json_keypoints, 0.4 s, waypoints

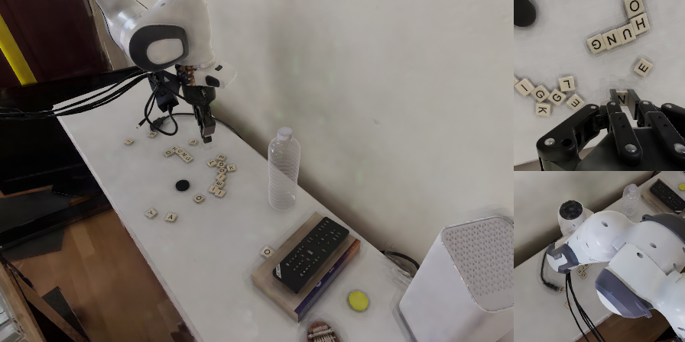R 570 -18 37, 0 0 -100, 40 92 0, 18. Camera 177 -588 575, 51 50 -70, 69 -73 -3
{"arm": {"points": [570.6, -18.8, 157.1, 562.7, -35.6, 37.0, 577.7, -1.1, 37.1]}}

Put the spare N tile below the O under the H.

{"arm": {"points": [495.8, 16.1, 166.2, 493.1, 6.9, 46.1, 497.1, 26.5, 46.2]}}
